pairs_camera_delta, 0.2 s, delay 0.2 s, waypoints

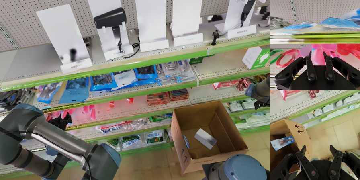R 868 133 1106, 12 54 83, 97 10 -21, 87. L -514 178 1191, -13 -55 83, 98 -18 3, 46. Camera 914, -10 -61 -79

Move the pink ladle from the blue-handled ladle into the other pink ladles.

R: position x=+0 y=+1 z=+0 rotation rx=+0.2 ry=-0.3 rz=-0.4 grip=+1 | L: position x=+97 y=-30 z=+19 rotation rx=-1.3 ry=+1.0 rz=+0.4 grip=-40
